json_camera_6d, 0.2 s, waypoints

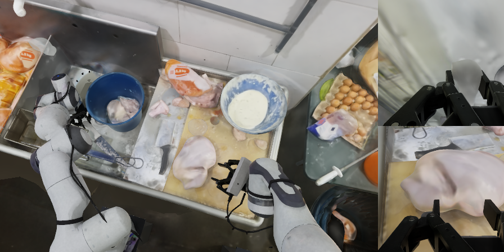R 114 186 1130, -69 -13 71, 43 -86 27, 60. L -572 -6 1560, 10 66 74, 69 -58 42, 35. Camera 1518, 0 -30 -95
{"right": {"position": [0.114, 0.186, 1.130], "rotation": [-0.577, -0.493, -0.651, 0.432, -0.861, 0.269], "gripper": 0.060}, "left": {"position": [-0.572, -0.006, 1.560], "rotation": [-0.714, -0.470, 0.519, 0.692, -0.585, 0.424], "gripper": 0.035}}

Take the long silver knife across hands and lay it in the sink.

{"right": {"position": [0.116, 0.185, 1.132], "rotation": [-0.581, -0.492, -0.649, 0.434, -0.861, 0.264], "gripper": 0.060}, "left": {"position": [-0.566, -0.004, 1.570], "rotation": [-0.707, -0.472, 0.527, 0.697, -0.594, 0.403], "gripper": 0.000}}
